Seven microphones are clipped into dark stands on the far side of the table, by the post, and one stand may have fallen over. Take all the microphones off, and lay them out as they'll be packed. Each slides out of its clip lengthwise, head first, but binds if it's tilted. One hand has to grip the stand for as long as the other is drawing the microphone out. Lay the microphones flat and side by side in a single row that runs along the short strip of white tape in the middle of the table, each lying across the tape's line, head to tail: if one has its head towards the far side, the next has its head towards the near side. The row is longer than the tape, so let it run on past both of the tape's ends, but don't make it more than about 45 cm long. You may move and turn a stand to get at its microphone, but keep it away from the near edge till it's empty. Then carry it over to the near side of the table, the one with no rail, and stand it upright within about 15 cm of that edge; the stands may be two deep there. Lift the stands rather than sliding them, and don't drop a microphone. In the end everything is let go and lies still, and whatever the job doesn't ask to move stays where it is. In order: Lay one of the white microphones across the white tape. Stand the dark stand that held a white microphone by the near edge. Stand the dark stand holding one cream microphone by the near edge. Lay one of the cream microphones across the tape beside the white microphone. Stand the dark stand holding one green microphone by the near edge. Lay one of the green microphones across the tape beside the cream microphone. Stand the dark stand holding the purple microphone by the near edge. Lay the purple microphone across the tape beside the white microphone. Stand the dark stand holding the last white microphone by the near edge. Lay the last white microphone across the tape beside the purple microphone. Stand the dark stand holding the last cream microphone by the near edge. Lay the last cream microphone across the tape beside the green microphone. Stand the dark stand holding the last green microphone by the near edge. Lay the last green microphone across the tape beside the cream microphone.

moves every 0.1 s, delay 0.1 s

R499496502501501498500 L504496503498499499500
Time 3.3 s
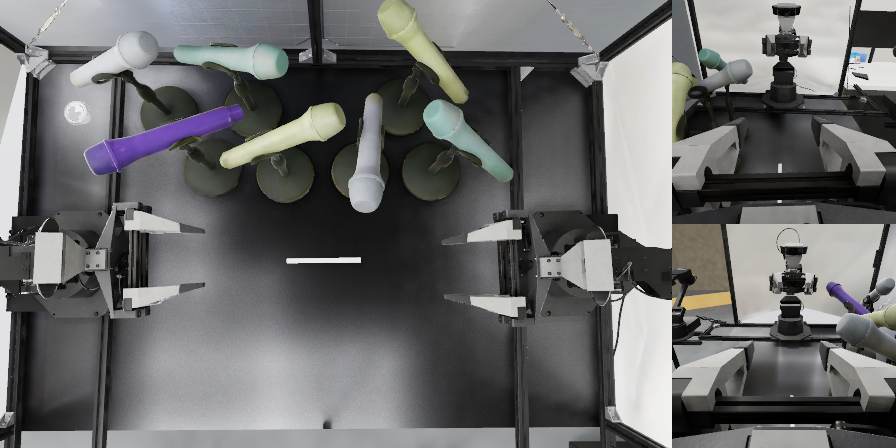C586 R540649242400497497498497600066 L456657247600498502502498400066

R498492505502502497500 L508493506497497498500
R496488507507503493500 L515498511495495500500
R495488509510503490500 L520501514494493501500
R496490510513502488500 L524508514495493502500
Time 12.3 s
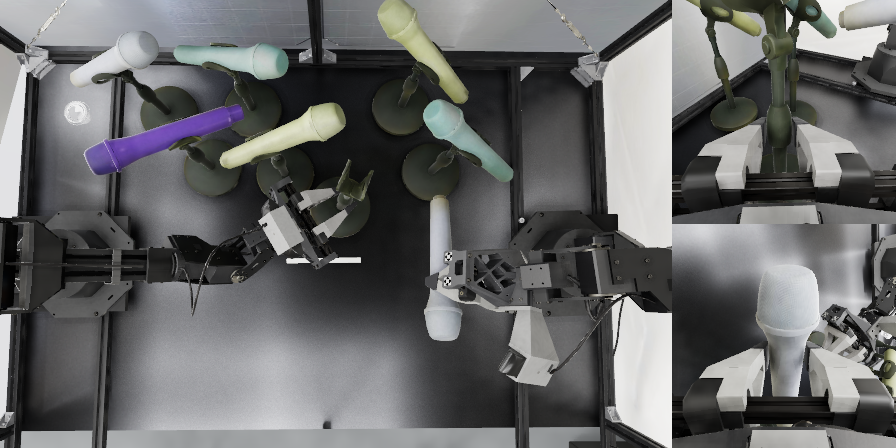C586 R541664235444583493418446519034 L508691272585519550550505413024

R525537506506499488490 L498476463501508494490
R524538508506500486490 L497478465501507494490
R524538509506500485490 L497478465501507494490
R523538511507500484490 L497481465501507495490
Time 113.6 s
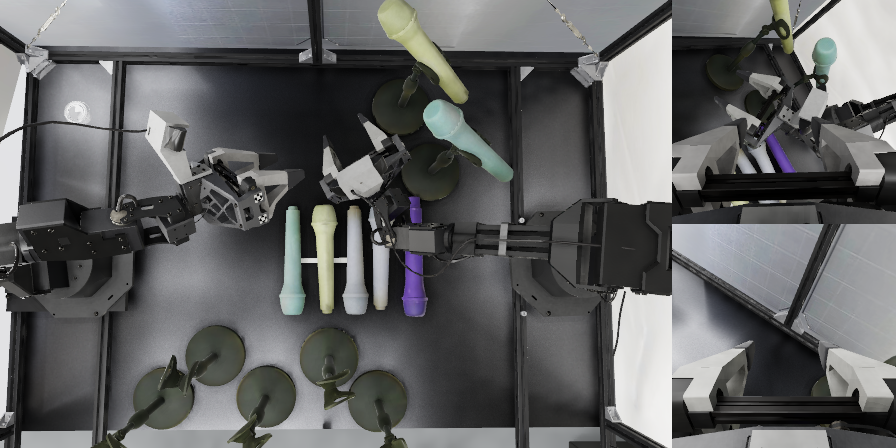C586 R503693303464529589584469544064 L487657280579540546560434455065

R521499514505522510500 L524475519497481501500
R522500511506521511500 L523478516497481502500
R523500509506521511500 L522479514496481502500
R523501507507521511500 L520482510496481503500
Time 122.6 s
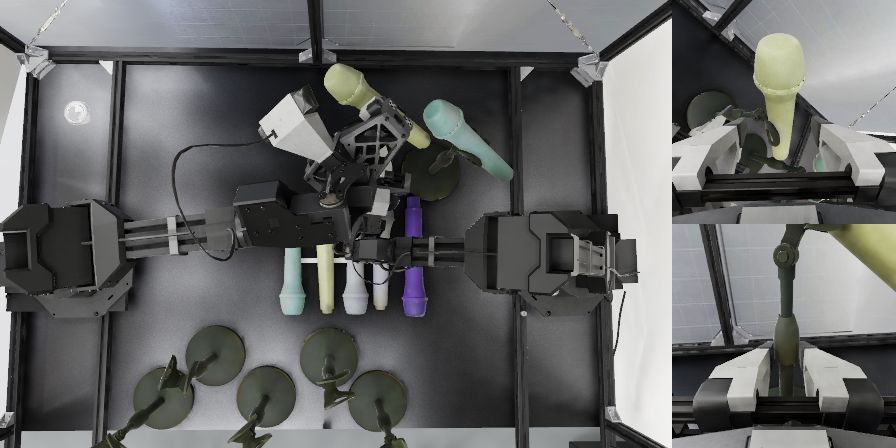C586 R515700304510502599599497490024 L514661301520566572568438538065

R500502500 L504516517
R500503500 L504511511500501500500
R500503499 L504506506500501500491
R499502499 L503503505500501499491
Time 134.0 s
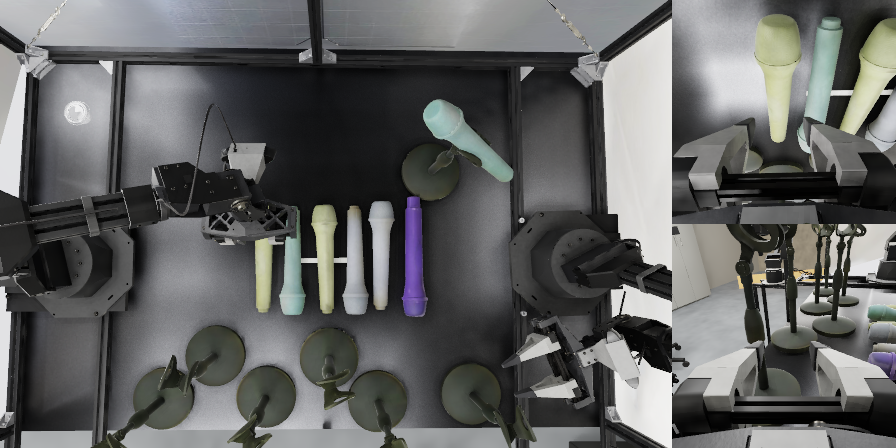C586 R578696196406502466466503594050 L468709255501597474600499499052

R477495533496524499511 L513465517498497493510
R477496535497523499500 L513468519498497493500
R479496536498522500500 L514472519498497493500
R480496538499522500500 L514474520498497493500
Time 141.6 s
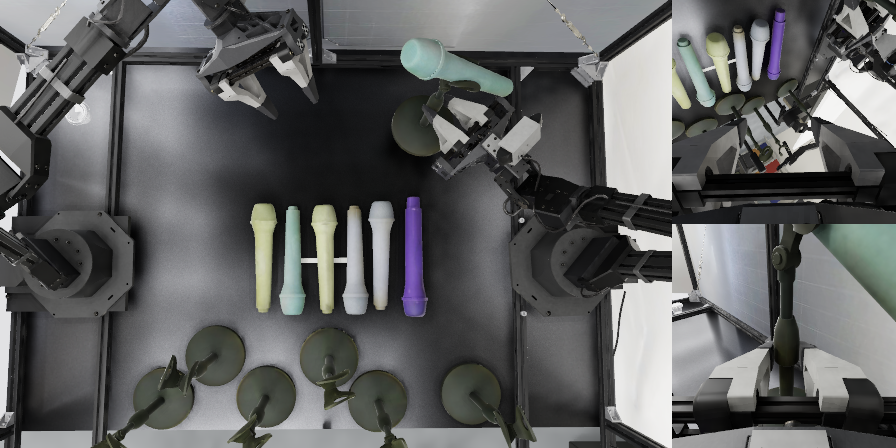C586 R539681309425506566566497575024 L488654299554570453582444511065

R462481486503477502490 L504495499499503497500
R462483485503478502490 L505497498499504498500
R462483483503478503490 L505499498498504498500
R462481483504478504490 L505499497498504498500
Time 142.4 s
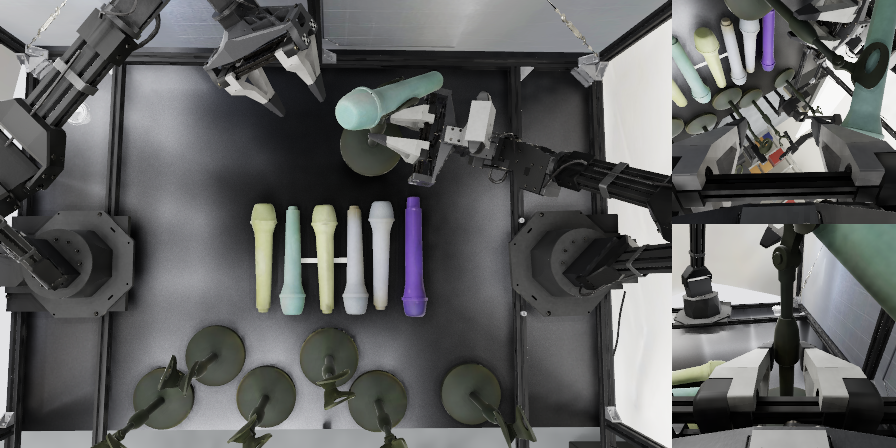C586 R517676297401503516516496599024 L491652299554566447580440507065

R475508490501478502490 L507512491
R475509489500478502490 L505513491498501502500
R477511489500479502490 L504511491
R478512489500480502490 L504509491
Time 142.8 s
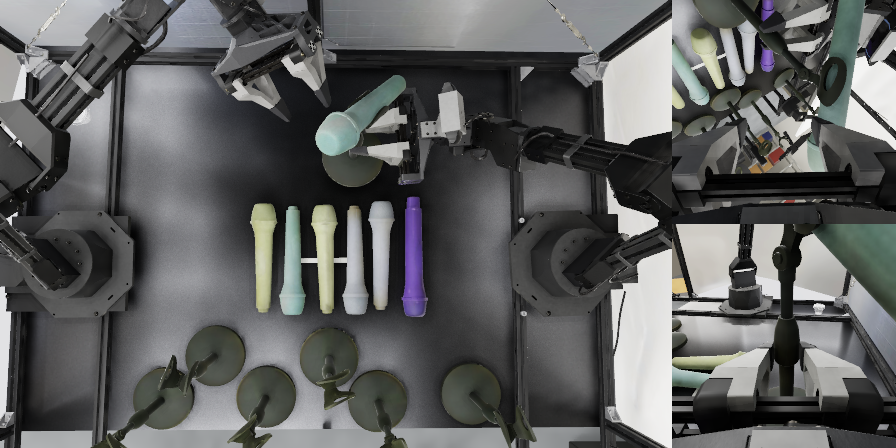C586 R510683294401504489489497599024 L492654297554565447580440508065

R482516492500484502490 L504509492
R485518495501488503490 L504508492
R488516496500491503490 L503506493
R490510498501493503490 L502506493
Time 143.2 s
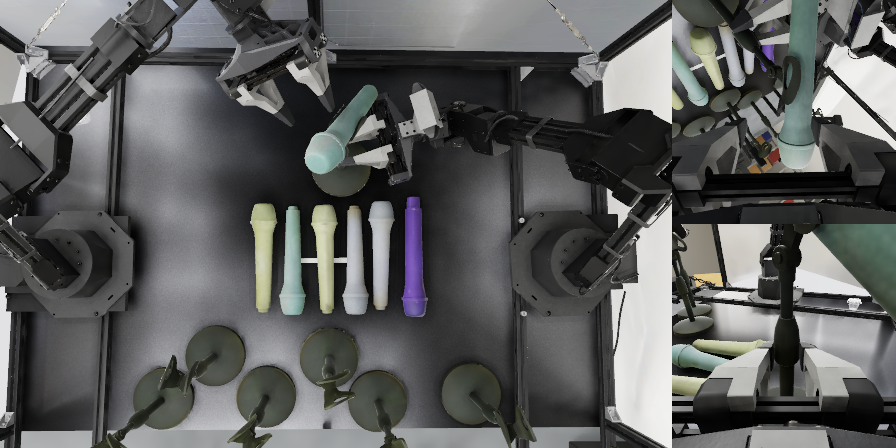C586 R505692291404505471471498596024 L494656296554565446580441508065

R493507499501496503490 L502505495
R495504499501498503490 L502504494
R496501500 L502503495
R497499501500500503490 L502503495
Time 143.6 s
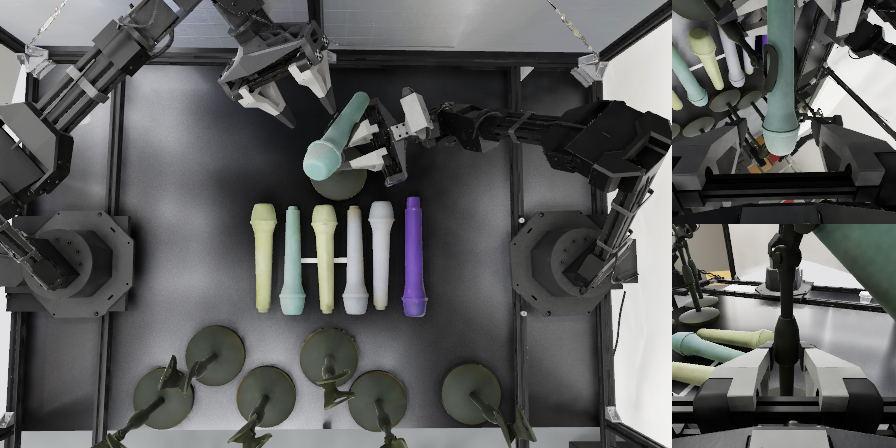C586 R504698291406505467466499594024 L494656296554565446580441508065

R497498502 L501503495
R497500501 L502503495
R497502501500501501490 L502503496500501500500
R497503502 L502503496
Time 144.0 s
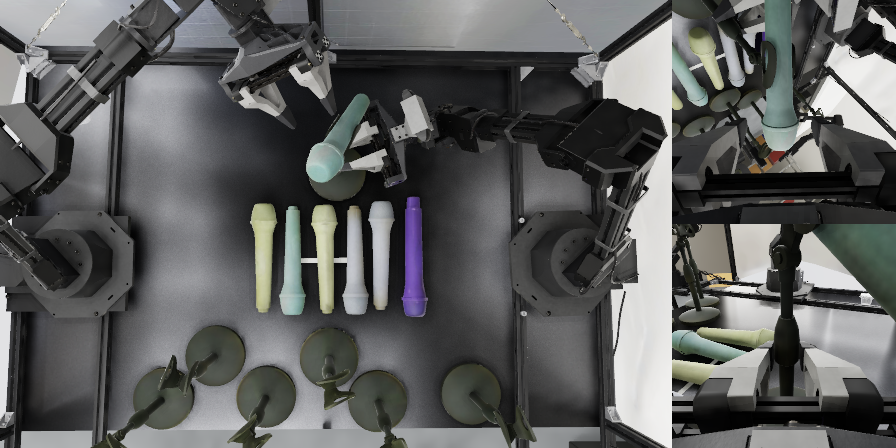C586 R504699291406503466466498594024 L494656295554565446580441508065

R497502502 L501502497
R497502501
R498503502
R498503501
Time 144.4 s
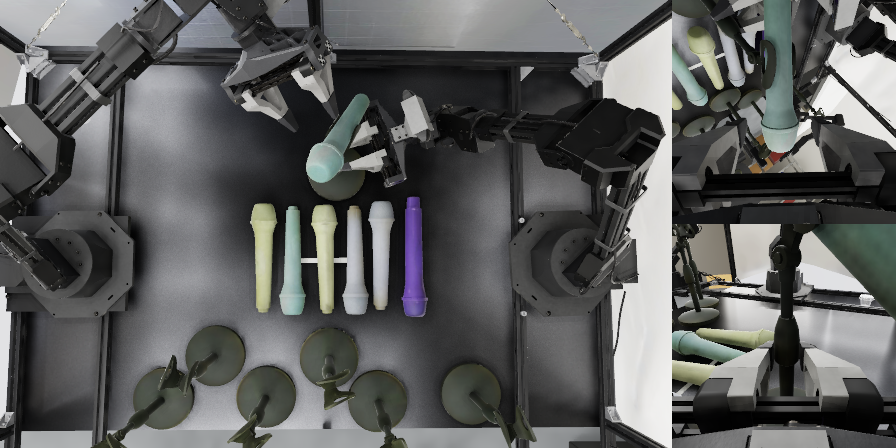C586 R504699291406502466466497594024 L495657295553565446580441507065

R498502502
R498503501
R498502501
R498503501
R498503502
R498504501 L505508491
R498505502 L512517482499500501500
R498504501 L515519479
R498504502 L515516480
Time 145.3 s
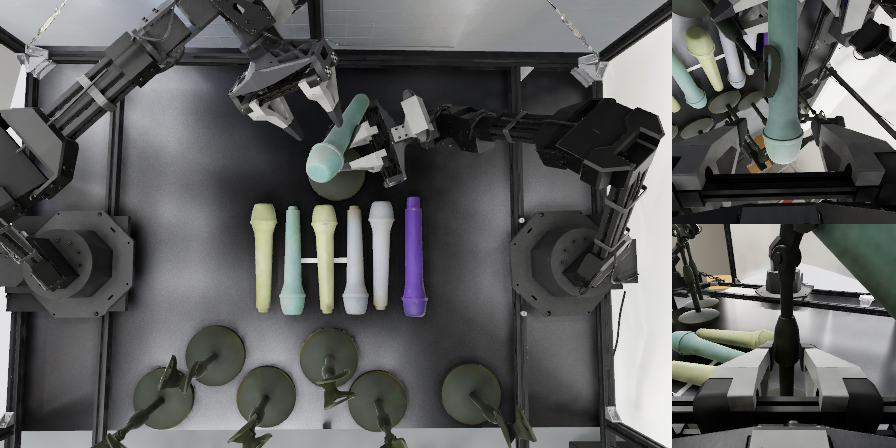C586 R504699291406502466466497594024 L497662291553565445581442508065

R498504501 L511513488
R498504502 L508510492
R498503501 L506507495500500500491
R498504501 L504504498500500500491
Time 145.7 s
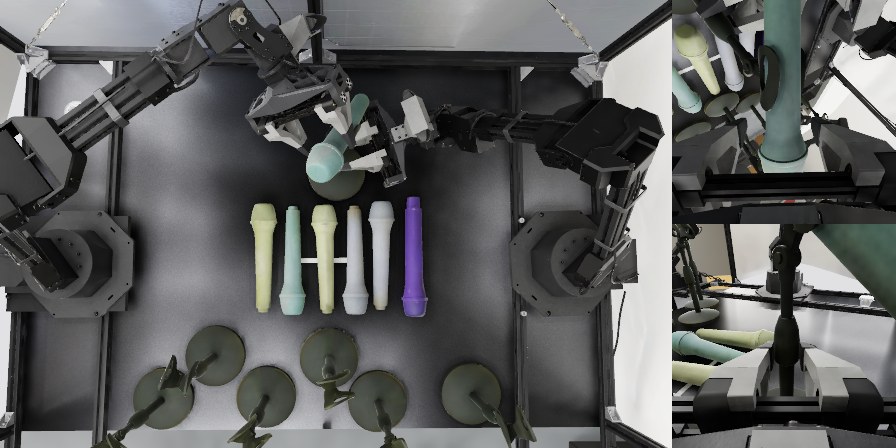C586 R504699291406502466466497594024 L501666286552565445581441508063

R498504501 L503503499500500500460
R498503501 L502501500500500500460
R498503501 L501502500500500500460
R498503501 L500503501500500501463
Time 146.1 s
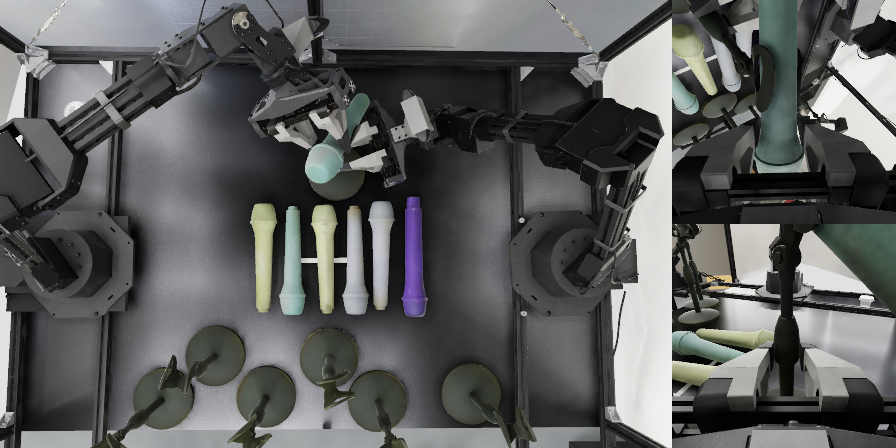C586 R504699291406502466466497594024 L502666285553565445580441508038

R498504501 L500504501500500501463
R498504501 L500503500500500501463
R498503502 L497500497
R499503501 L495496493
R499503501 L492490487
R499504501 L490485482
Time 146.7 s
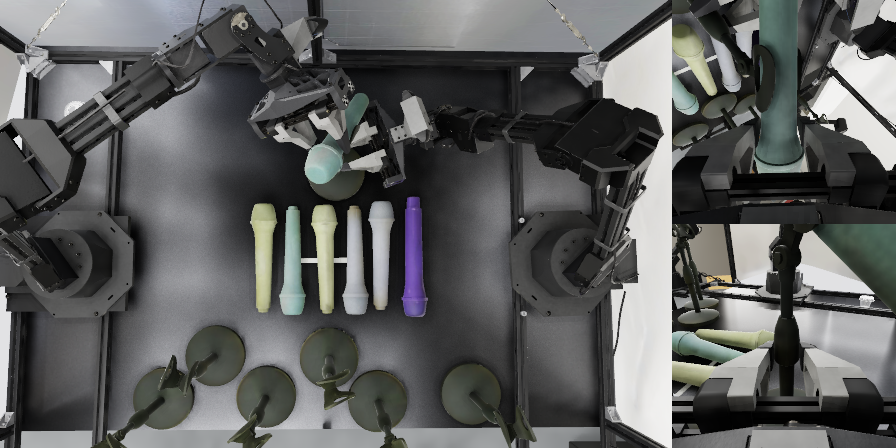C586 R503699290406502466466497594024 L502666285553565446580441508038

R500504502 L488481475
R501504503 L487477471
R502505502 L486473467500502500490
R501505502 L484471466
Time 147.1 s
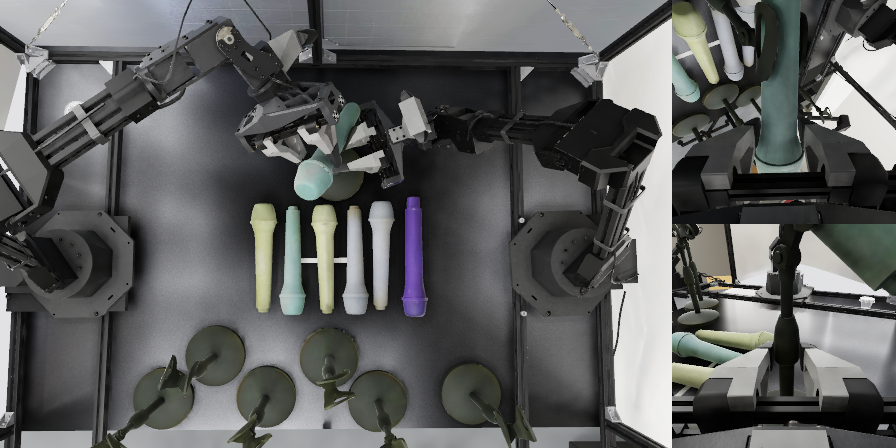C586 R503699290406501466466497594024 L498662278552566445581442508037

R501504501 L485472470
R501504501 L485472470
R501504501 L485472471
R501504501 L484471469500500500490
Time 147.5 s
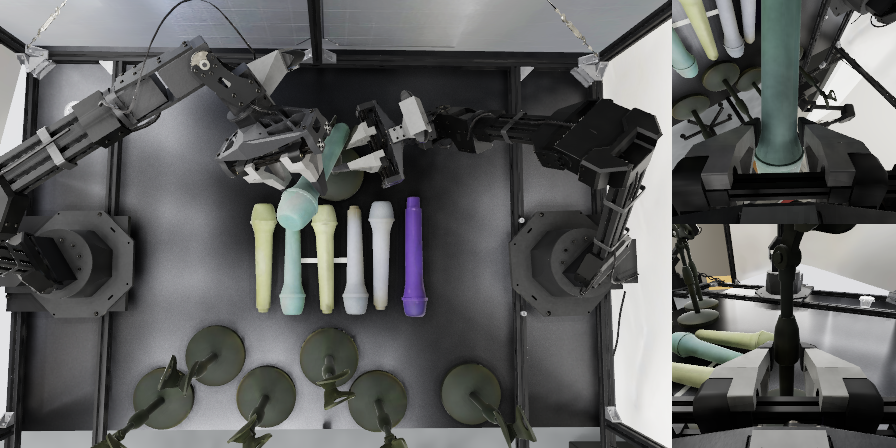C586 R503699290406502466466497594024 L493654267551566445582443507037

R501503501 L488479478
R503496500500500498490 L490483482
R504488497500500497490 L491486484501499500490
R507475500 L488489481503499502490
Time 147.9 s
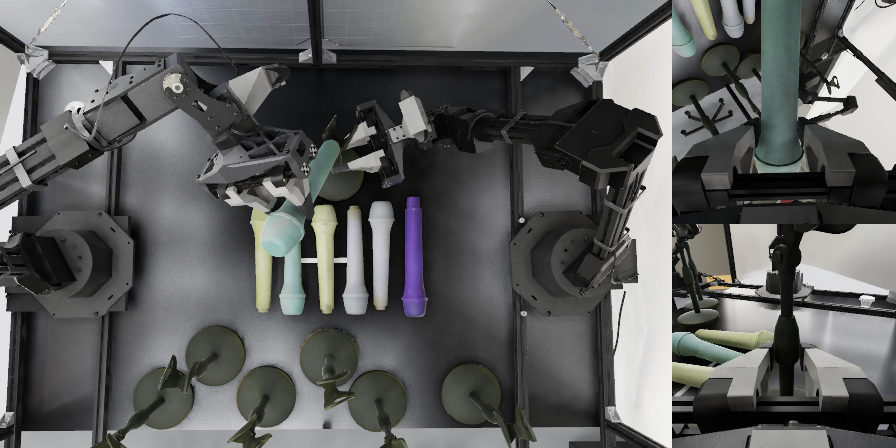C586 R503699290406503466466498594024 L489647259550566445582443506037

R511464504 L487493478504499503490
R517455507501499502490 L488500480504498504490
R523450507502498504490 L487504485504497505490
R524454505501497505490 L489506489504497505490
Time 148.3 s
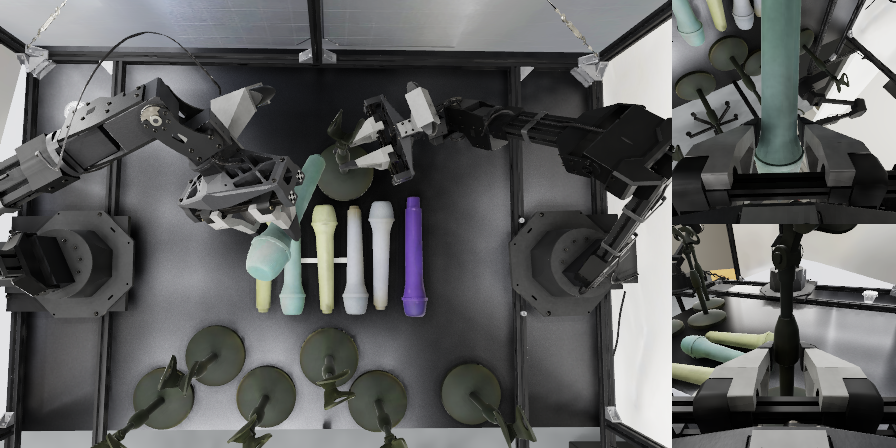C586 R507692291407507465465501594024 L484646252548571448585447505037

R525455497501496504490 L489508491505498505490
R526455490501495503490 L488510491505497505490
R523459487500495503490 L489510493504497505490
R517463479500496503490 L489512493505498505490
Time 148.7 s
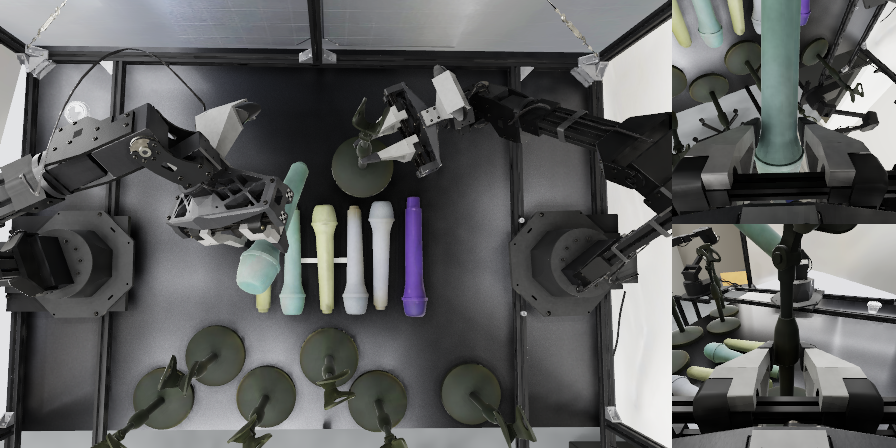C586 R515681290408506460460502592024 L480650249544577454588453504037

R513465471500496503490 L488515494506498506490
R511466466500496502490 L487517494507497507490
R506471471501496503490 L491514494505498505490
R504475469501497503490 L490515495505498505490
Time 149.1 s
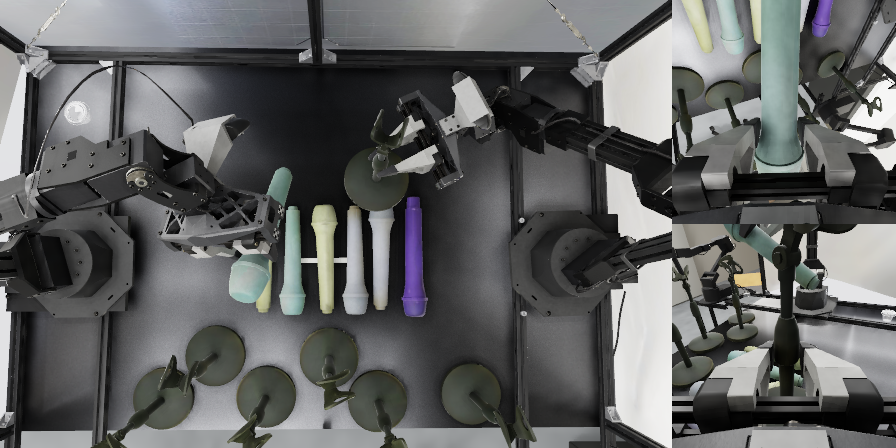C586 R520672282410506456456502590024 L476655246539583460591459503037

R504475466500497502490 L489518496506498505490
R504473462499497502490 L488522496507498506490
R503475458499496503490 L488522496508499506490
R504477459500496503490 L489524497508499506490
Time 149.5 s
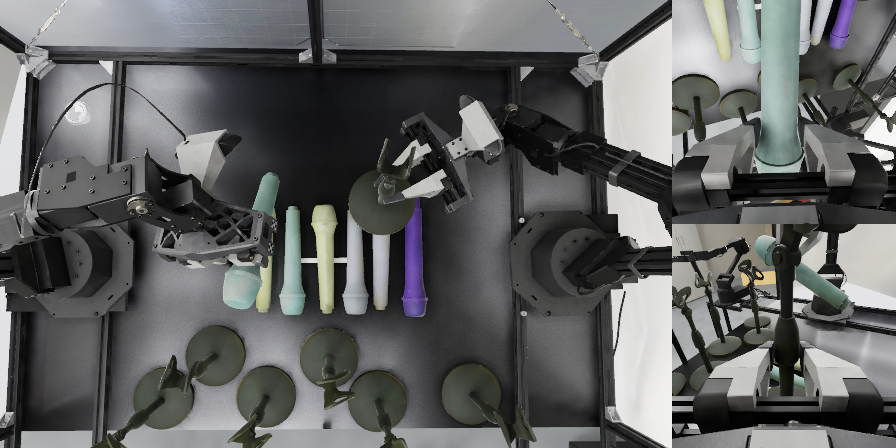C586 R522667270412506452452502588024 L472662245533588467594465502037

R504479459500495503490 L489524497507499506490
R504481459500495503490 L489525498507499506490
R505483459499494503490 L489526497508499506490
R506485460499494503490 L490525499508499506490
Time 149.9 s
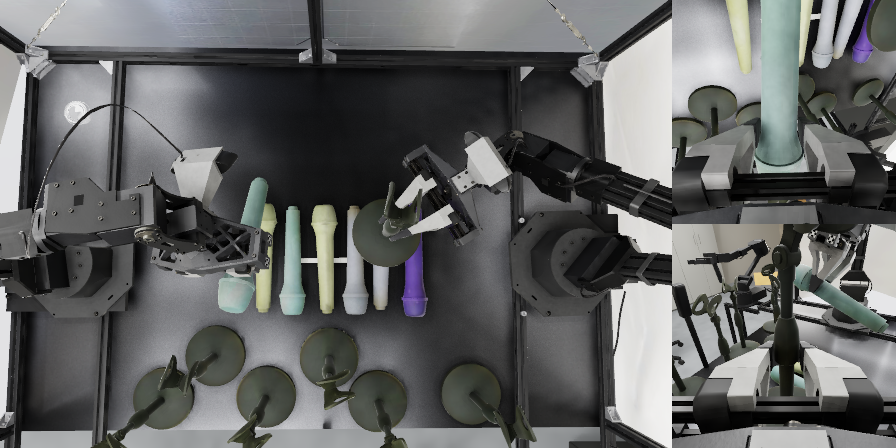C586 R523662254416506446446501584024 L467672243526594477596473499037

R507487461499494503490 L490525498509499506490
R507489462499494503490 L490526498509499506490
R509491462499493503490 L490526499510498506490
R510493461499492503490 L490526499510498507490
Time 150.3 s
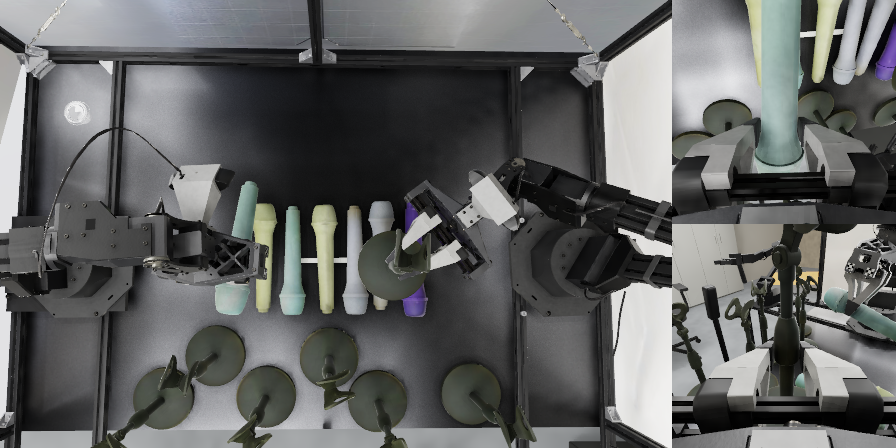C586 R526661242421506439439500580024 L464679242520597485598480498037

R511494462499491503490 L490526499509498507490
R512497461498490503490 L490527499509497507490
R513500462498490502490 L490527498508498506490
R514502463498490502490 L490527498508499506490
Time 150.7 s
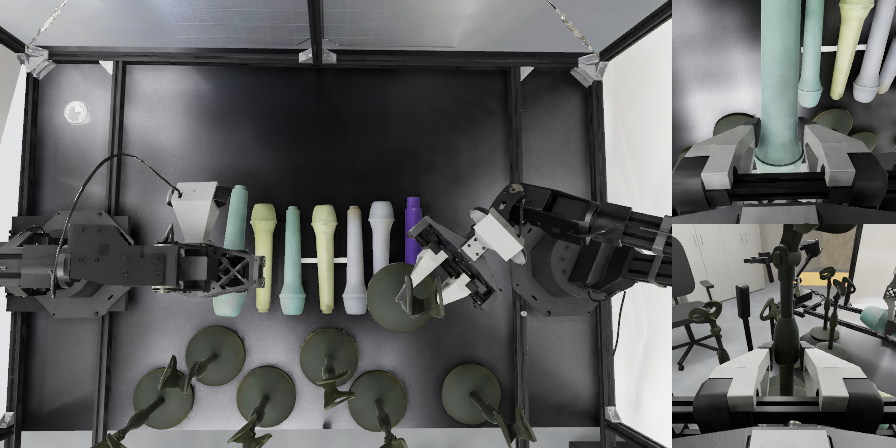C586 R530662229428506431430500572024 L460688240513599496599487498037

R515503464497490502490 L489527498507499506490
R515504464497490502490 L488526497507499505490
R515505466497490502490 L489527498506500505490
R515509467497490501490 L488527499506500505490
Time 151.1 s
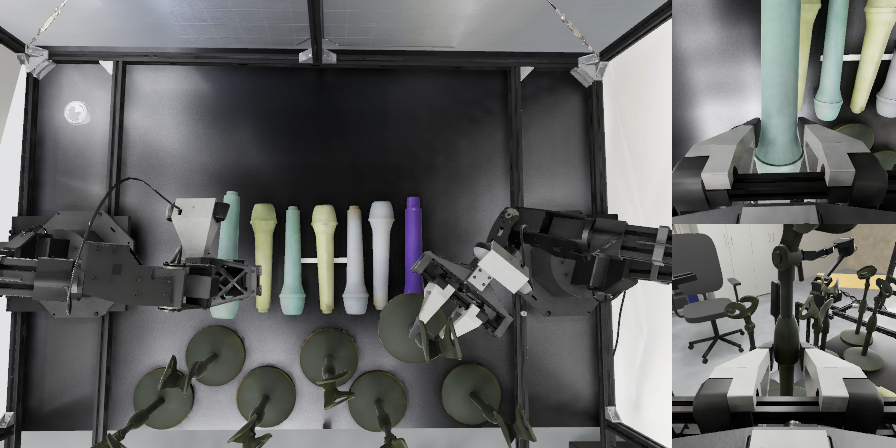C586 R535665217438505422422500562024 L456697239507600503600493498037

R515511469497491501490 L489526499506500504490
R515513470497491501490 L489527499505500504490
R515517473497493500490 L490528499505500504490
R514519476497495500490 L491528501504500504490
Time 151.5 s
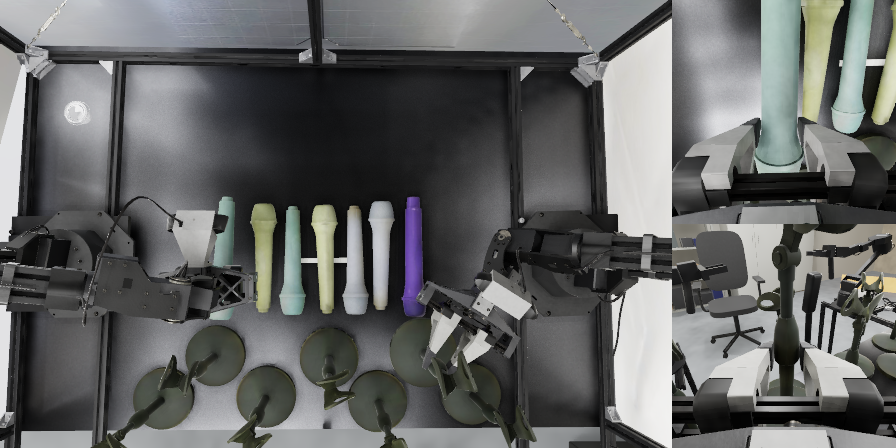C586 R541671206448504415415499552024 L453705238503600509600497498037

R512524483497498500490 L492529502504500503490
R511527487 L495529502503500502490
R507531496498504500490 L496530502
R504531501498506501490 L497529503501499502490
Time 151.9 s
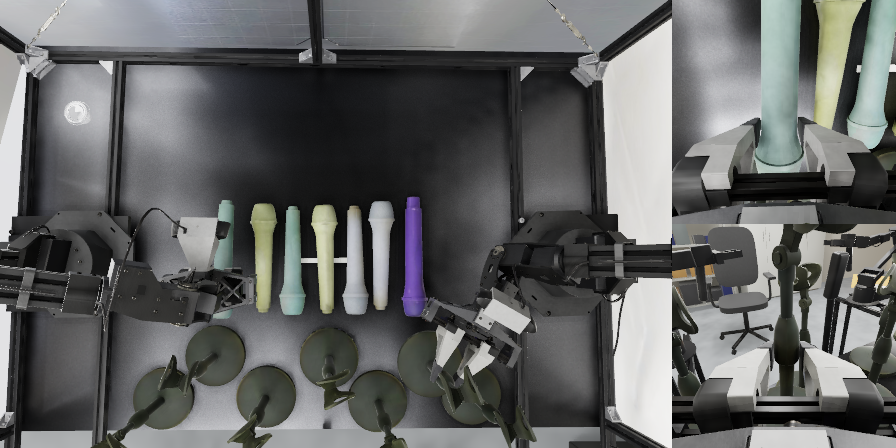C586 R546681200450504413413499550024 L451714237501599511600499497037

R503520502498505500490 L498521503
R501517503498504499490 L498520502
R500517503498502500490 L498522503
R500516503498502500490 L498520503
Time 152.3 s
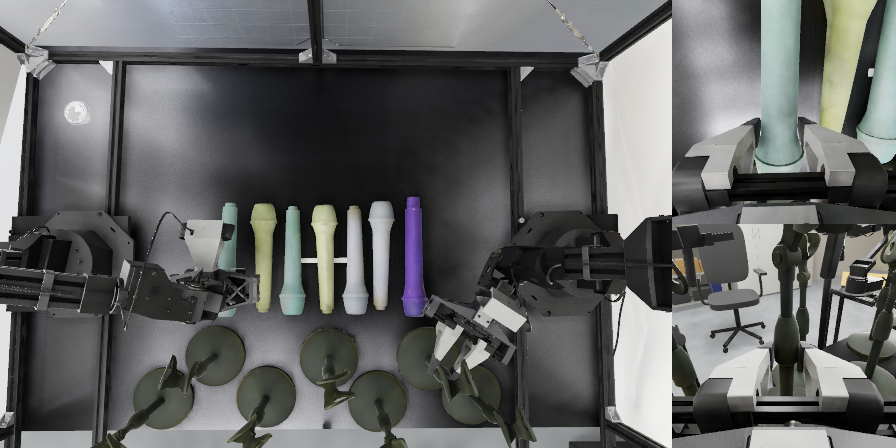C586 R546690201446504416416498554024 L451722237500599511600500497037

R499513502 L498516502
R499511502 L500511503
R499509501 L499510503
R498507501 L499509502
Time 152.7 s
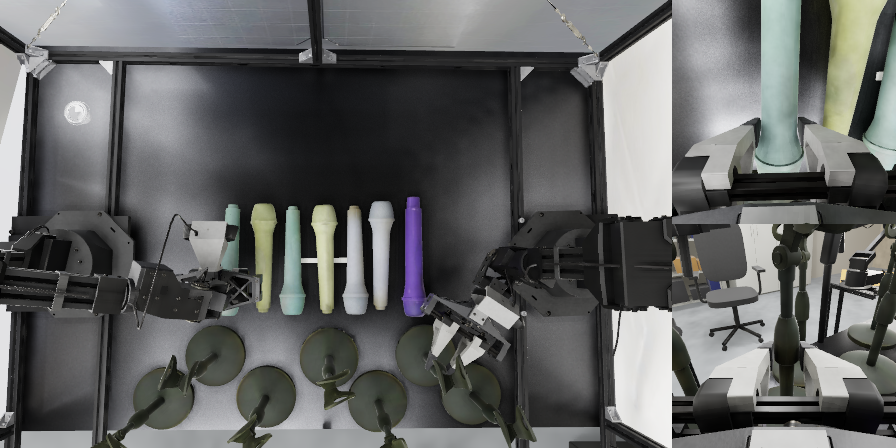C586 R546696201445504416416499555024 L451726237500599511600500497037

R497505501499500502490 L500508502
R497504500 L500508502501499500490
R498503500 L501507502
R498502500 L500507502
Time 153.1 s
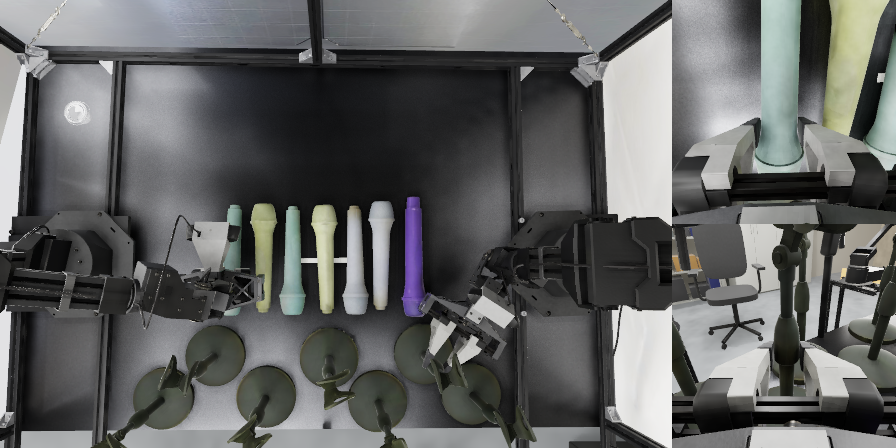C586 R546699201445504416416499555024 L452728237501599511600499497037

R498502500 L498506502
R498501501 L498504502
L497504502
L497504502
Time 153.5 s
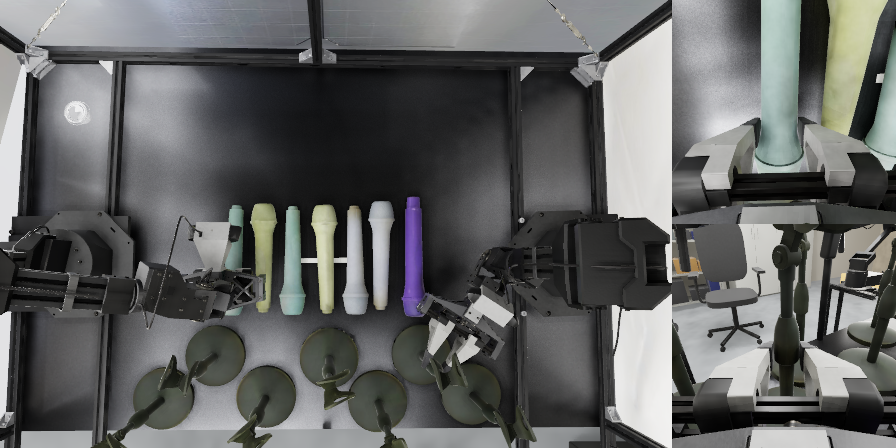C586 R546699201445503416416498554024 L452729237501599511600499497037

L498503501
L499501501
hold
hold
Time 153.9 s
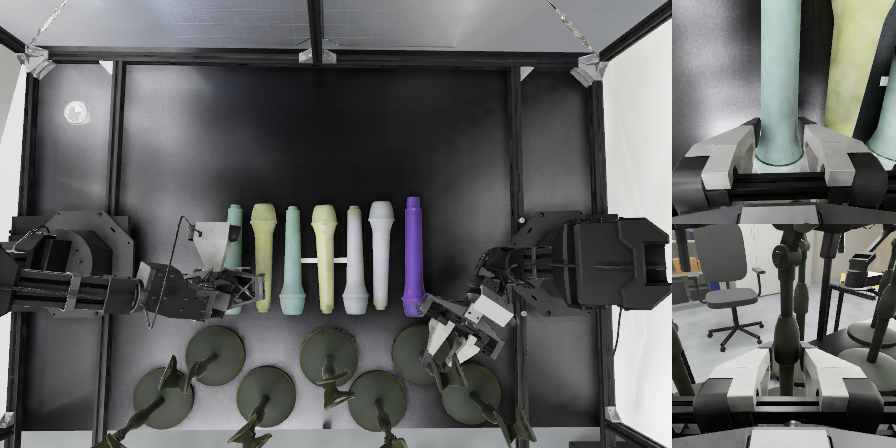C586 R546699201446502416416498554024 L452729237500599512600500498037

hold
hold
R500501500500500500523 L500500500499500500514
R500501501500500500523 L500500500499500500513
R500500501500500500519 L500500500500500500511
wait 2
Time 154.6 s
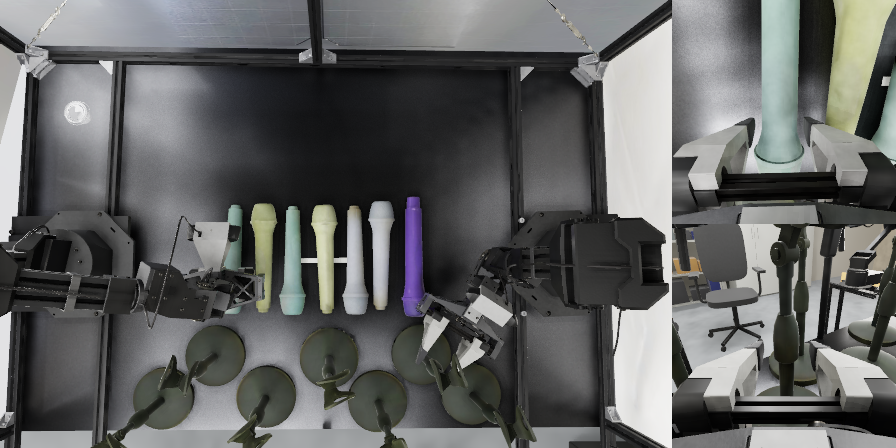C586 R546700201446503416416498554046 L451730237500599512600500498049

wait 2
R504499504500500500500 L504492499499500499500
R509498508 L506486499499500498500
R512497513500501499500 L507480498
R514496517 L507477498
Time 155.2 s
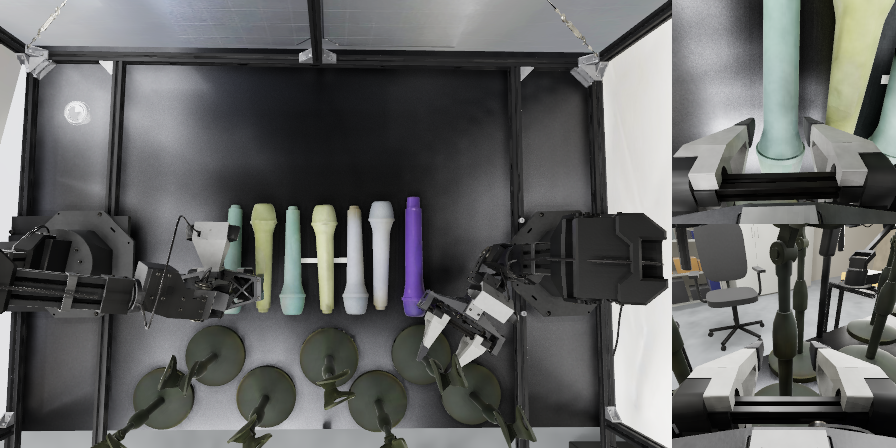C586 R547700203445503416416498554046 L451728237500599512600500497049

R517496522 L505473499
R520498526501500499500 L504470499
R522494525503501501500 L504466499
R521490523504501504500 L505464499
